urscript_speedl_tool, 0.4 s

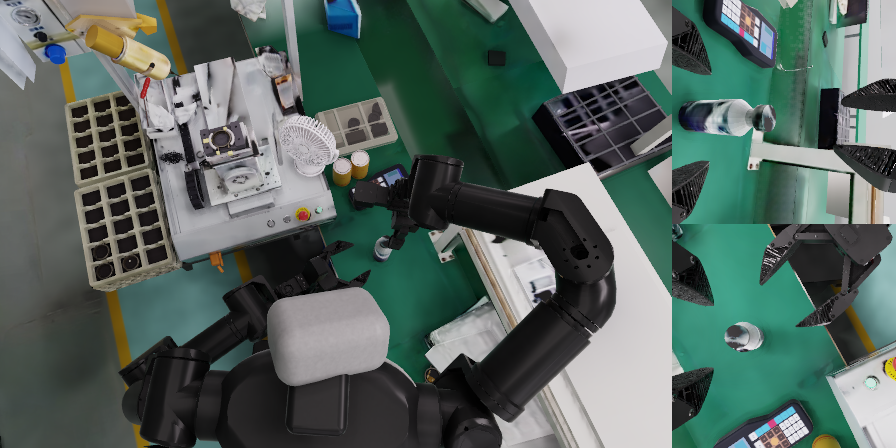R 151 1064 348, -10 100 1, 15 0 99, 59. L 80 1177 309, 80 35 49, 52 0 -85, 79. Camera 1293, 1 95 33, 100 -1 0

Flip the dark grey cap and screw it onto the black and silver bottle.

halt
